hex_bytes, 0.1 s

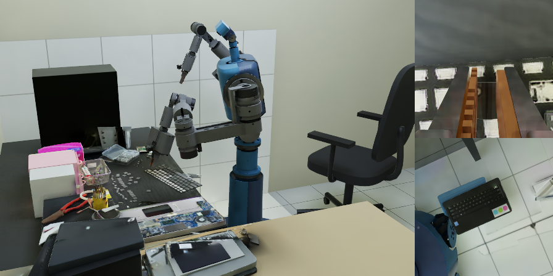R -140 560 2464, -36 93 -7, 5 9 99, 68. L -233 770 1785, -31 93 -21, -58 -1 81, 7. Base. Camera 819, 0 34 94, 100 0 0

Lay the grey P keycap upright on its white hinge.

8008008008008008000007A27CA76D82B80D7B6F2F800800800
